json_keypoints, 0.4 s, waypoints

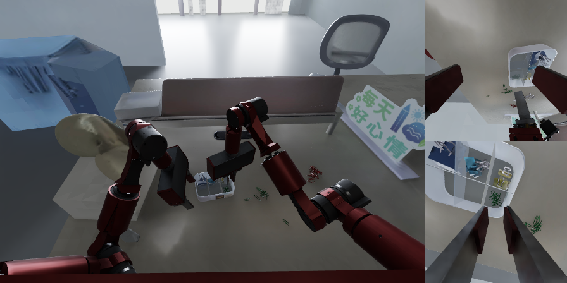R 523 -65 90, 0 0 -100, 47 -88 0, 20. L 448 72 127, 0 -34 -94, 100 1 0, 92. Base. Head 0 45. Camera 92 -5 717, 71 0 -71, -1 -100 -1
{"right": {"points": [522.7, -65.6, 210.2, 513.7, -47.6, 90.2, 532.4, -82.6, 90.1]}, "left": {"points": [447.9, 112.4, 240.1, 503.9, 71.8, 127.2, 391.9, 71.3, 127.4]}, "base": [0.0, 0.0, 0.000], "head": [0.000, 0.779]}

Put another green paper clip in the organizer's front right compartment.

{"right": {"points": [518.0, -100.3, 195.7, 506.9, -85.2, 75.5, 536.8, -111.2, 76.0]}, "left": {"points": [448.1, 112.7, 239.9, 503.6, 72.1, 127.0, 392.6, 71.4, 127.2]}, "head": [0.000, 0.777]}
